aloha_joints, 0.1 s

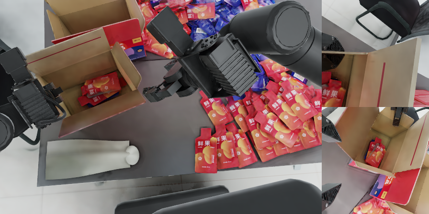R joints -60 -33 53 -113 -135 66 -72, 403 21 253, 31 42 -85, 69 -72 -10, 77. L joints -30 66 -45 -117 120 18 73, 454 332 119, 45 21 -87, 42 -91 0, 4. Camera 150 49 833, 30 -4 -95, -13 -99 0
[-0.523, 1.159, -0.789, -2.044, 2.092, 0.315, 1.283, 0.03, -1.043, -0.569, 0.924, -1.968, -2.353, 1.148, -1.257, 0.71]

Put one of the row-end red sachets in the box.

[-0.524, 1.159, -0.790, -2.044, 2.092, 0.315, 1.282, 0.00, -1.013, -0.678, 1.046, -2.180, -2.477, 0.827, -1.509, 0.72]
